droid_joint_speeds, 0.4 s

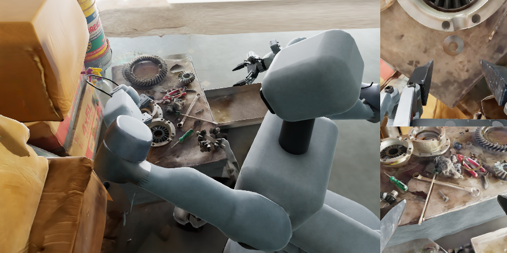R joints -132 50 110 123 51 -34 -52, 307 -441 241, 75 32 -57, 41 -91 3, 101. L joints -54 -81 104 -77 -61 30 52, 539 5 122, 5 -8 -100, -98 18 -6, 55. Camera 61 430 1016, 29 -54 -79, -88 -48 0

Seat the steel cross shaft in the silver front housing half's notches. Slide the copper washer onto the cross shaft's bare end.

[0.00, 0.00, 0.00, 0.00, 0.00, 0.00, 0.00, 0.00, 0.07, -0.13, 0.06, 0.14, 0.08, -0.09, 0.12, 0.46]
